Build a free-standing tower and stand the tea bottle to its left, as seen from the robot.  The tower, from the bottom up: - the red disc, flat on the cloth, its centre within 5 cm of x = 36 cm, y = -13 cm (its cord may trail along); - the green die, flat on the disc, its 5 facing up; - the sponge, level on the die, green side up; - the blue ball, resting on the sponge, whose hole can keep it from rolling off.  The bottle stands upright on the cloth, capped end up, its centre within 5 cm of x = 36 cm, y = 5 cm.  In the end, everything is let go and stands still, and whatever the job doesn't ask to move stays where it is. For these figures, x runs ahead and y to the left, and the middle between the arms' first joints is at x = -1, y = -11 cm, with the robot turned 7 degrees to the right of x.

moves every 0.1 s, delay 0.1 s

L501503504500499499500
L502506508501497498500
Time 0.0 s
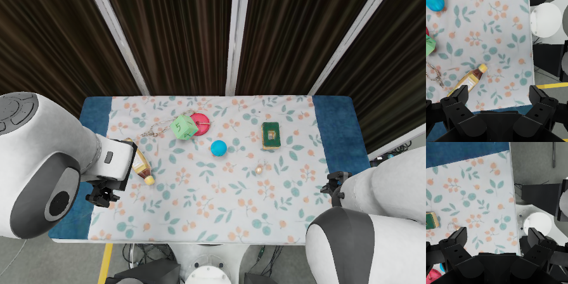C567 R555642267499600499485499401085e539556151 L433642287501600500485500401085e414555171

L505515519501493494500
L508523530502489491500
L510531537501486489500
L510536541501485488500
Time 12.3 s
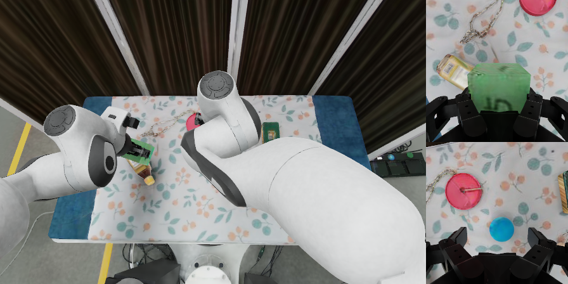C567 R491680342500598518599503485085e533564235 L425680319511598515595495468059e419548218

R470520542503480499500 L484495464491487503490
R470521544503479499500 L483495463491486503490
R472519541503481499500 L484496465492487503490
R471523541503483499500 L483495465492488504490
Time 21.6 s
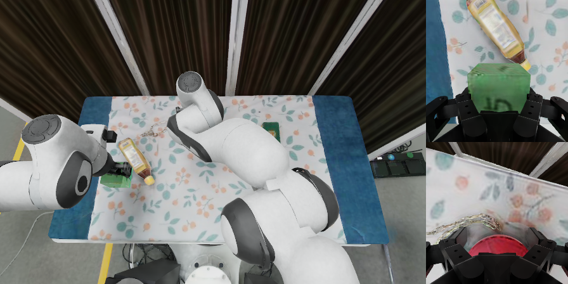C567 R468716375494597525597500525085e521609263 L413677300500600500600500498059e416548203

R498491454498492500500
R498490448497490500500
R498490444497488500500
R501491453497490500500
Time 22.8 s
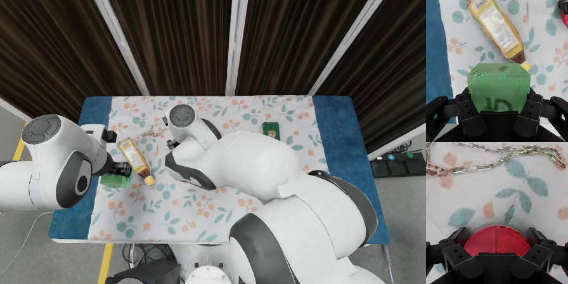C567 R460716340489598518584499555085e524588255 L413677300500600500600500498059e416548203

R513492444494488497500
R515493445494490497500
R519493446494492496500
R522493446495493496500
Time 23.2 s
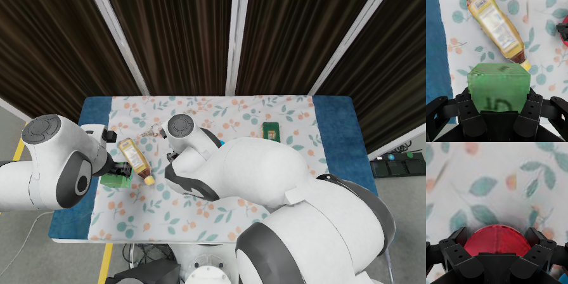C567 R461716330490599513579500561085e526583252 L413677300500600500600500498059e416548203

R525493446495494496500
R527493446495494496500
R530493447495494496500
R532493448495494496500
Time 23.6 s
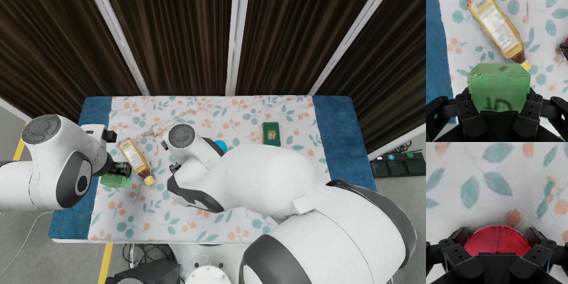C567 R466716317494599508576500565085e528577248 L413677300500600500600500498059e416548203

R534493449495494496500
R535494451495494496500
R529494459496495497500
R528495463496495497500
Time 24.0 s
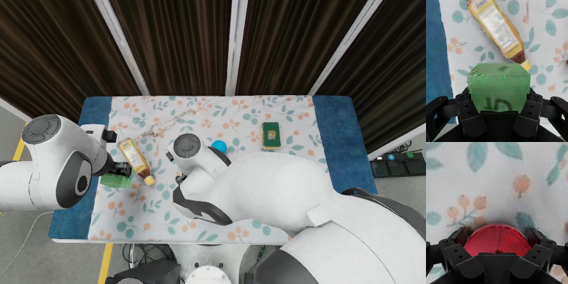C567 R472715308496600504574500567085e530573245 L413677300500600500600500498059e416548203

R525496466497495497500
R524497468497496497500
R522497469497496498500
R520497472498497498500
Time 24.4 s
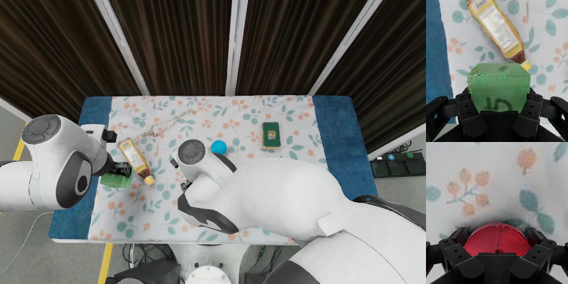C567 R477716303499600502572500569085e531570242 L413677300500600500600500498059e416548203

R518497475498497499500
R517496477498497499500
R517497478498497499500
R516497478498498499500
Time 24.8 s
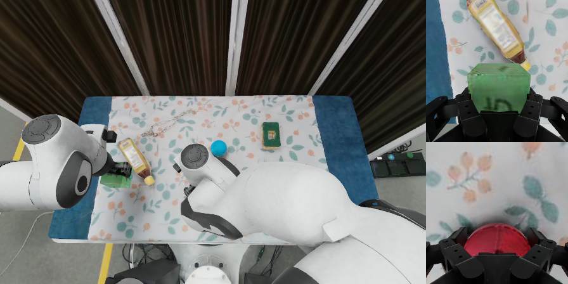C567 R479716300499600501571500570085e532569241 L413677300500600500600500498059e416548203

R516497478
R514497480
R512497482
R511497484
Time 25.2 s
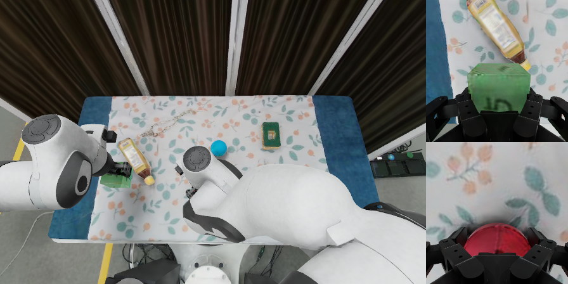C567 R480716298499600501571500570085e533568240 L413677300500600500600500498059e416548203

R510497485
R509497488
R506497492
R503498496
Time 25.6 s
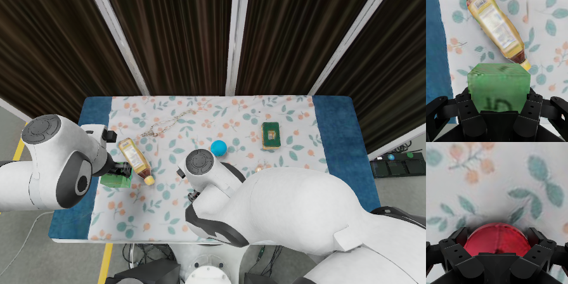C567 R483715295500600500570500571085e534567239 L413677300500600500600500498059e416548203

R500499498
hold
hold
hold
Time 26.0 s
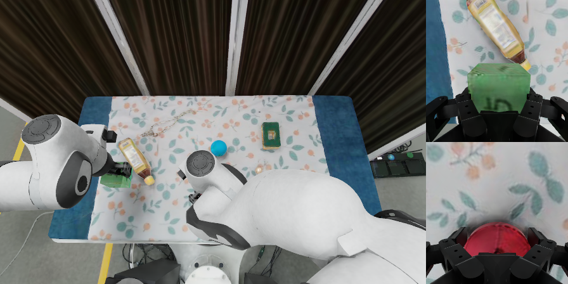C567 R483715294500600500570500571085e534566238 L413677300500600500600500498059e416548203

hold
R498498502 L503501500
R497496503 L505501499
R494485506 L512502498
R492475509 L519504497
R493463512 L527505496
R496454513 L533506495
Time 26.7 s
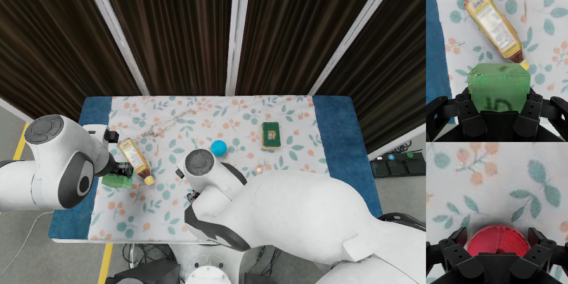C567 R481710296498600501570500572085e535564236 L416678300499600500600500497059e417548203

R498457511498502498500 L531506496
R508460515498505498500 L536507495
R517465518498509498500 L540508495
R518475516497508498500 L536508496
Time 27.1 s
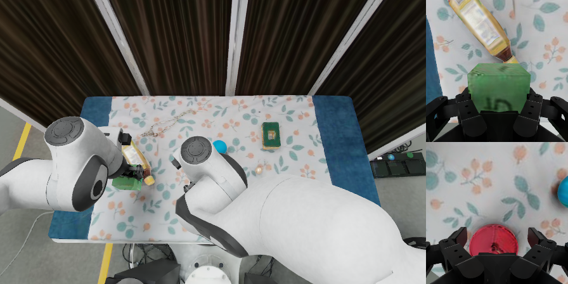C567 R483697302499600503573499568085e537560229 L425679298498600499600502496059e418547204

R524483520497510499500 L536508496501498498490
R528490522496512499500 L535509497501498498490
R532494525496515500500 L537510497501498498490
R524497519496511500500 L529509498502498498490
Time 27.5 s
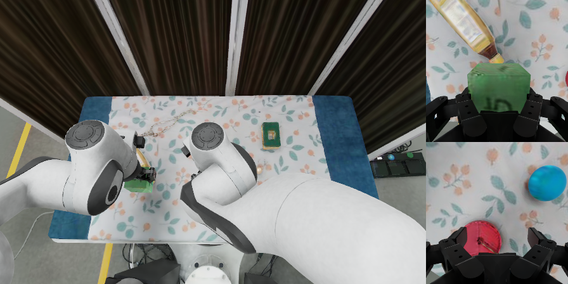C567 R490693307500600503579498561085e539558227 L433680296498600499600502495059e419547204

R525498521497512500500 L530509498502498498490
R526499522496513500500 L530509498501497498490
R530500526496516500500 L534509497501497497490
R523501522496514500500 L530509498501498497490
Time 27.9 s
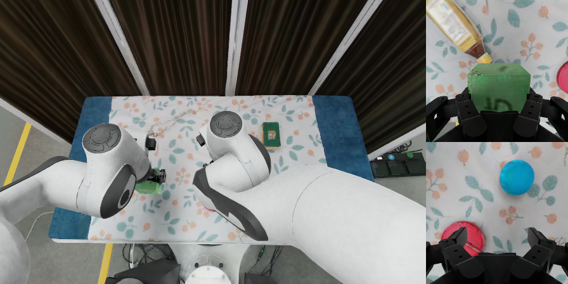C567 R502692314500600503586498551085e541558228 L441682295498600499600502495059e420547205

R524502524496515500500 L531509498501498498490
R524503525496516501500 L532509498501498498490
R528503528496517501500 L535509498501497498490
R522504524496514501500 L531508499501498498490
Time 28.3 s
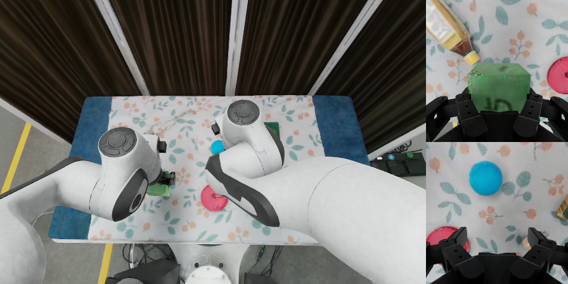C567 R510691320500600503591498542085e544559230 L447683294498600499600502495059e421547207

R523504525496515501500 L532508499501498498490
R524504527496516501500 L533508500501498498490
R528503530496518501500 L537509500501497497490
R521504525496515501500 L531508501501497497490
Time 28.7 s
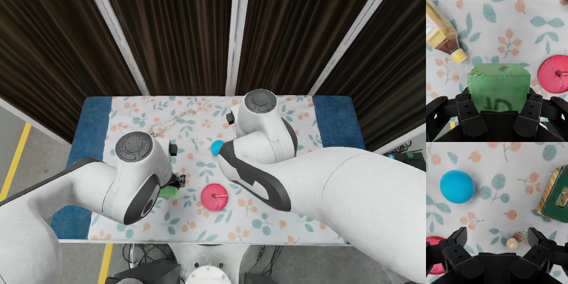C567 R521691328501600503596498529085e546561232 L455685292498600499600502495059e423547209

R523504526496515501500 L532508500501497498490
R524504527496516501500 L533509500500498498490
R528504531496518501500 L537509499500498498490
R522504526496515501500 L532508500500498498490
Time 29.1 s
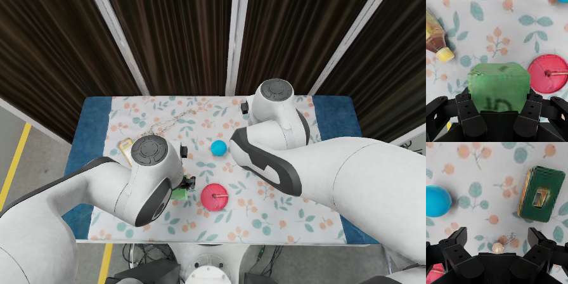C567 R529691333501600503598498518085e549563235 L461686291497600500600503495059e425548211

R523508527496514502500 L532508500500498497490
R523512528496514502500 L531508500500497497490
R523514528496514502500 L531508500501497497490
R517513524496511501500 L526507500501497497490
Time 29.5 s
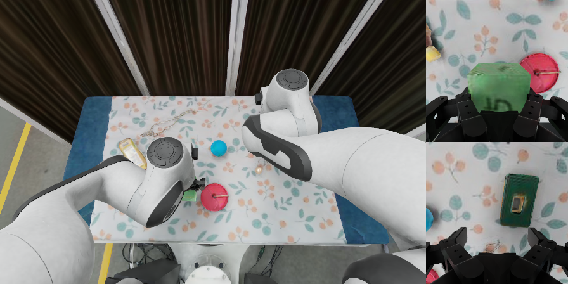C567 R539692340501600503600499507085e551566239 L468687290497600500600503495059e427548213

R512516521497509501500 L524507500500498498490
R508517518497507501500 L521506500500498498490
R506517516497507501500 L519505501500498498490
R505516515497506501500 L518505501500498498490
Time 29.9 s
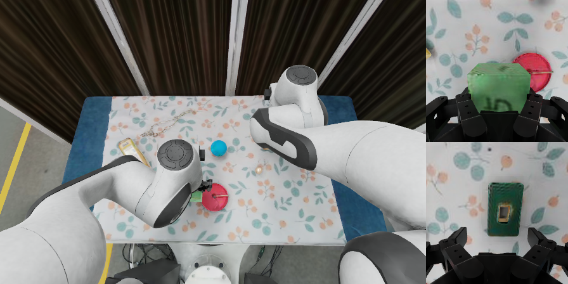C567 R543695344501600503600499502085e553570243 L472688290497600500600503496059e428548215

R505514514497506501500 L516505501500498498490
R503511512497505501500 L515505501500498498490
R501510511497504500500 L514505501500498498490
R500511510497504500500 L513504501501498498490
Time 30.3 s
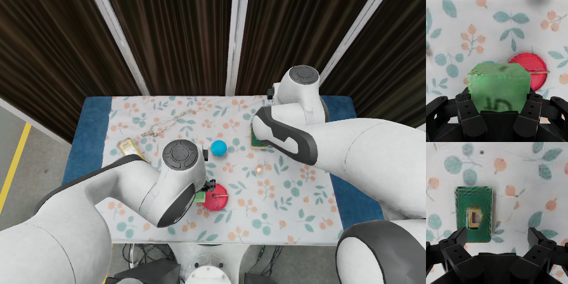C567 R546698346500600502600500500085e554572245 L474688290497600499600502496059e429548216

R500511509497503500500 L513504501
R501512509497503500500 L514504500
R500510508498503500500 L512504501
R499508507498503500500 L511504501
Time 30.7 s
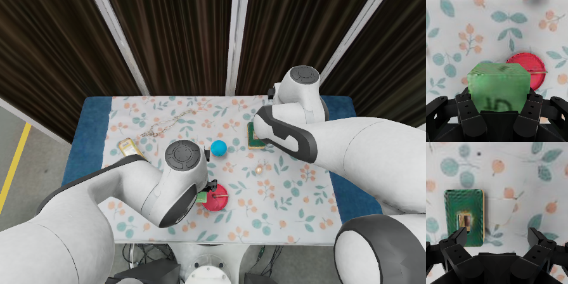C567 R547700347500600502600500499085e555574246 L475689289498600499600502496059e429549216

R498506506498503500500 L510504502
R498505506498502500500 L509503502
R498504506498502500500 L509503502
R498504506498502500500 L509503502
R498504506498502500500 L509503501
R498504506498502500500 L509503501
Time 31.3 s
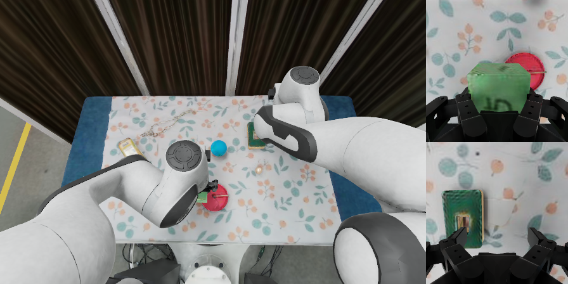C567 R547700347500600502600500499085e555575247 L476689289498600500600502496059e430549217

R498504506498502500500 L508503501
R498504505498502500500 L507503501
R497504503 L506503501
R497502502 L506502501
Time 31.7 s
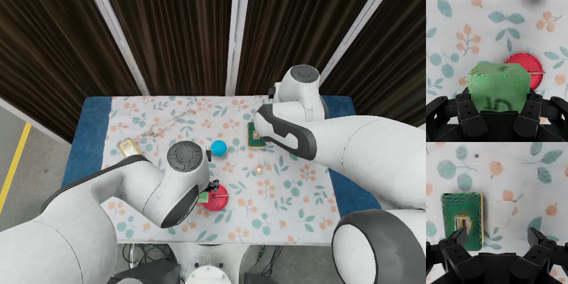C567 R547701349499600501600501498085e555576248 L476689289498600500600502497059e430549217

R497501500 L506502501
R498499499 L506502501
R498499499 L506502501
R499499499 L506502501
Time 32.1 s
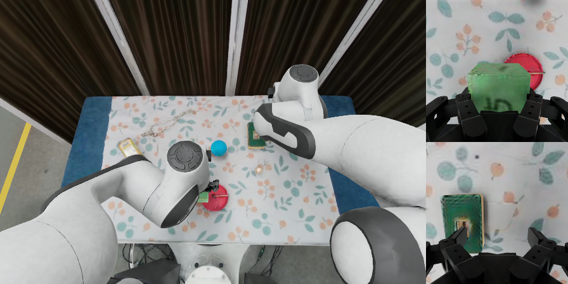C567 R547702349499600501600501498085e555576249 L477689290498600500600502497059e430549217

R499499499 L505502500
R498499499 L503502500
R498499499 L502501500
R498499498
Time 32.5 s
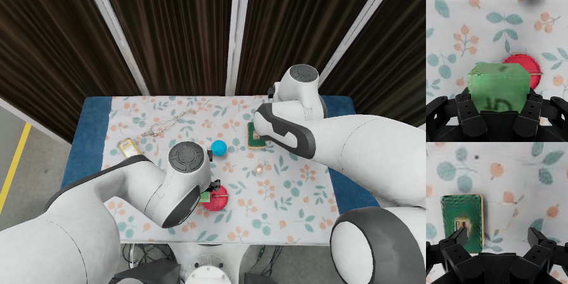C567 R547702349499600501600501498085e555576249 L478690290499600500600501497059e430549218

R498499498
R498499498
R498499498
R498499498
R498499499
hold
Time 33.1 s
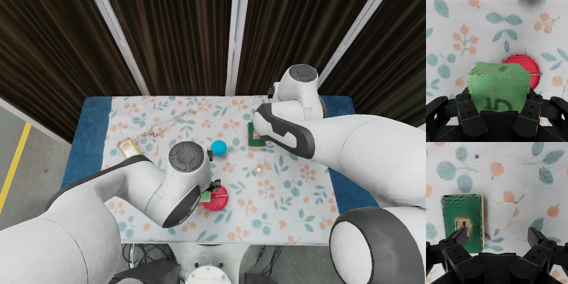C567 R546702349500600500600500498085e555576249 L478690290499600500600501498059e430549218

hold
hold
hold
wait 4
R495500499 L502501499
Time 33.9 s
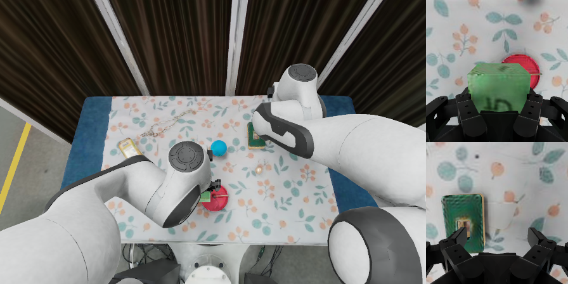C567 R546702349500600500600500497085e554576249 L478690290499600500600501498059e431549218

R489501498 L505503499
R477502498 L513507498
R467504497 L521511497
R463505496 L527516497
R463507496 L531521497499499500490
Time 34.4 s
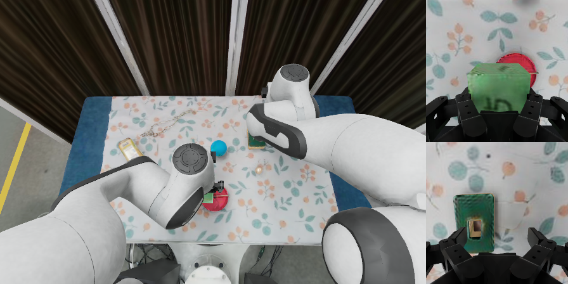C567 R538702349500600500600500497085e552576249 L482691289500600500600500497059e432550221

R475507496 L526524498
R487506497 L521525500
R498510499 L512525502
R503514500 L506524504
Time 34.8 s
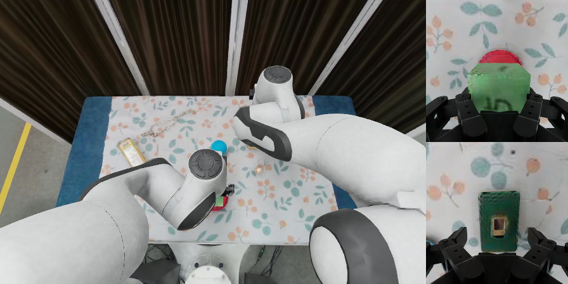C567 R531703348500600499600500497085e549577250 L489697287501600499600499497059e436552227

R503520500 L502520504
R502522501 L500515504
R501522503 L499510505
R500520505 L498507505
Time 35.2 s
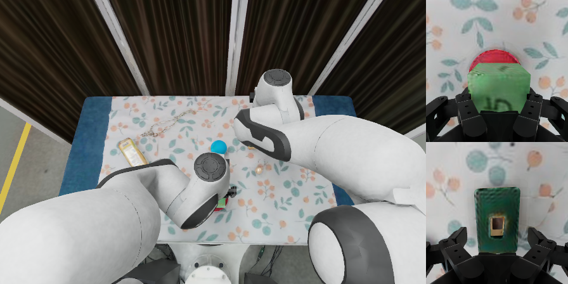C567 R531707346499600497600501497085e549579251 L491702287501600498600499497059e438554232

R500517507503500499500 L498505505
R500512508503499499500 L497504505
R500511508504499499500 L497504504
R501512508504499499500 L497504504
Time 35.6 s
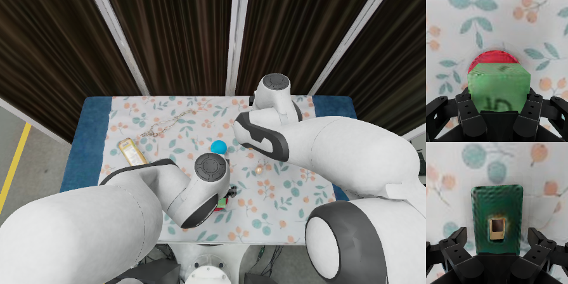C567 R531711346499600497600501496085e549580253 L491703287501600499600499497059e439554233

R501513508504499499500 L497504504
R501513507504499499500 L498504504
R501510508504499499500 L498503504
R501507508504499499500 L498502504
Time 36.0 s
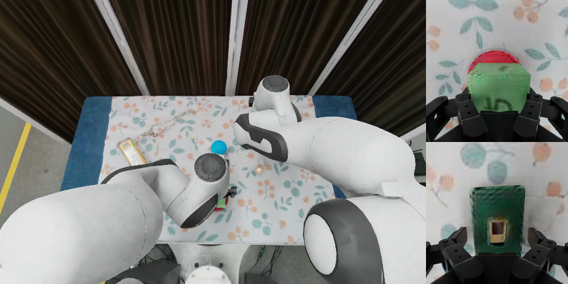C567 R531713346499600497600501496085e549581253 L491704287501600498600499497059e439554234

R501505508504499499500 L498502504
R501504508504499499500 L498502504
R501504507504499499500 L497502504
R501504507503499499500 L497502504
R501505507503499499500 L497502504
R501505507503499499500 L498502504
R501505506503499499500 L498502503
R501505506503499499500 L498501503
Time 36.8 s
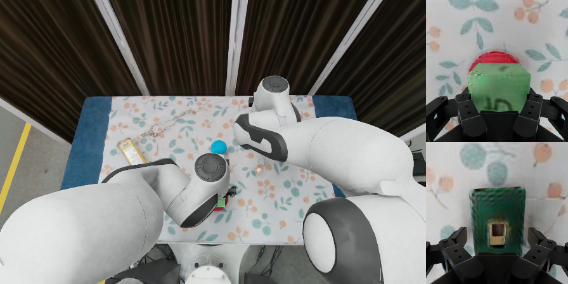C567 R531713346499600497600501496085e549582254 L490704287501600499600499497059e439554234

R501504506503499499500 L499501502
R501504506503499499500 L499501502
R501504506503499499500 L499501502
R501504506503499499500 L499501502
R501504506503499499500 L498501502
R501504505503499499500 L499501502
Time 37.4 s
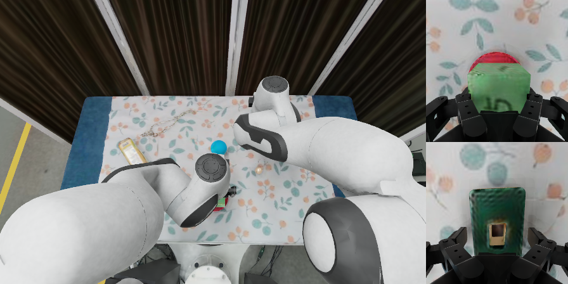C567 R531713347500600498600500497085e549582254 L490704288500600499600500498059e439555234

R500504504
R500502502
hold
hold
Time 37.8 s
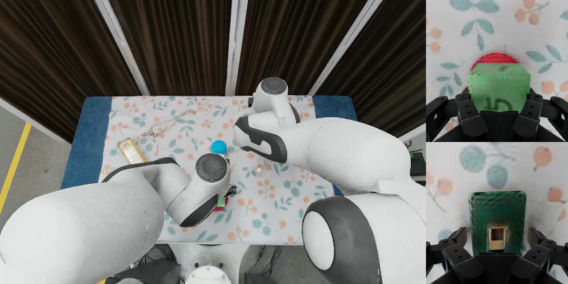C567 R531714348500600499600500497085e549583254 L490704288500600500600500498059e439555234

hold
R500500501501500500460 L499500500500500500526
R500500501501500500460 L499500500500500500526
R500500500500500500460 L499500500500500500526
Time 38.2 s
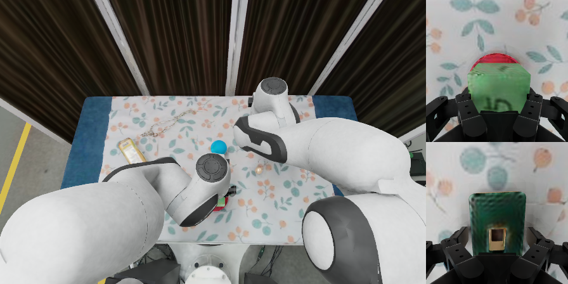C567 R531714348500600500600500497073e549583254 L490704288500600500600500498065e439555234

R500500500500500500460 L499500500500500500519
R500500499500500500460 L500500500500500500512
R500501499500500500460
R500501499500500500460
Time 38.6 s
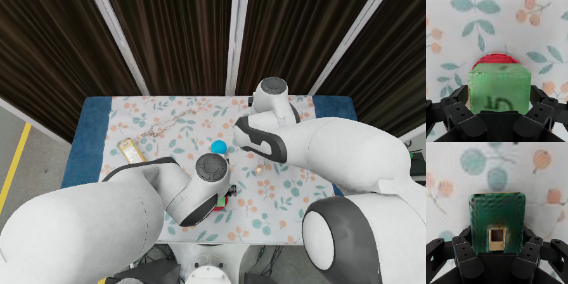C567 R531714348500600500600500497062e549583254 L490704288500600500600500498085e439555234

R500501499500500500460
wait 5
R500497499 L500495500
R500492499 L500490500
R500480499 L500475499
R500468499 L499461498
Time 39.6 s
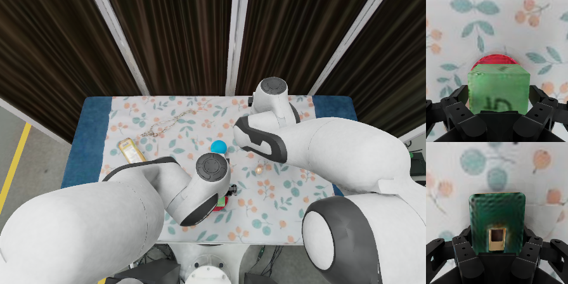C567 R531714348500600500600500497062e549582254 L491704289500600500600500498085e439554232

R499452495 L493448498500499500500
R498440490 L488439498500498501500
R495439478 L474446501501495501500
R492444466497501501490 L462457504502492502500
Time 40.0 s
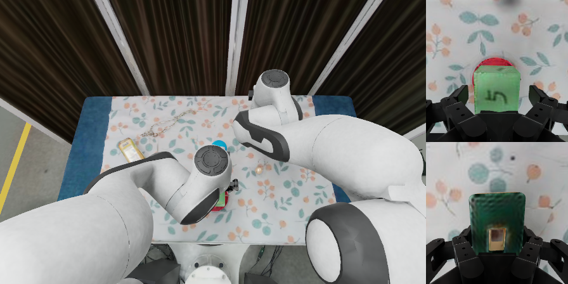C567 R531702351501600503600499498062e548577250 L490691291500600503600500501085e435551225

R492458463496501501490 L460472503501492502500
R491470456496501501490 L453485504501490502500
R490478452496501502490 L450493505501488502500
R489481449496501502490 L447497507502486503500
